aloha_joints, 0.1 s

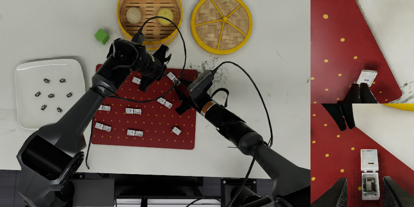R joints 20 110 -39 -36 -34 17, 364 -77 33, 57 58 -58, 71 -70 0, 29. L joints -32 129 -108 -21 62 -83, 397 -15 57, 0 -38 -92, 87 -45 18, 0. Camera 267 6 696, 5 0 -100, 3 -100 1
[-0.558, 2.254, -1.881, -0.373, 1.087, -1.448, 0.00, 0.350, 1.911, -0.689, -0.626, -0.585, 0.291, 0.29]

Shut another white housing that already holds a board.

[-0.558, 2.254, -1.881, -0.375, 1.087, -1.447, 0.00, 0.328, 1.956, -0.681, -0.607, -0.640, 0.242, 0.30]
